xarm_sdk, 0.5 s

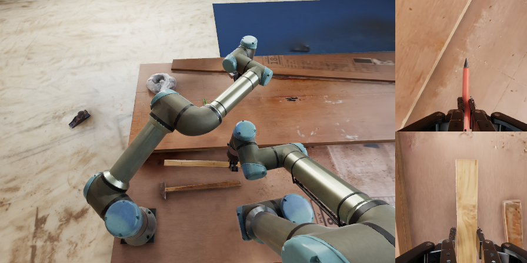R 247 -123 37, 1 3 -100, -100 6 0, 29. L 718 -227 36, -1 0 -100, 88 47 0, 8. Camera -123 43 962, 52 -1 -86, -4 -100 -1
right.set_servo_cartesian([247.2, -122.5, 36.6, -179.8, 1.5, -93.6])
right.set_gripper_position(284)
left.set_servo_cartesian([718.5, -226.8, 35.8, -179.7, -0.3, 118.0])
left.set_gripper_position(80)

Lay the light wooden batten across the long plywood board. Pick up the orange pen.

right.set_servo_cartesian([247.5, -122.6, 36.7, -179.8, 1.5, -93.6])
right.set_gripper_position(4)
left.set_servo_cartesian([718.9, -228.2, 42.6, -179.9, 0.0, 118.0])
left.set_gripper_position(2)
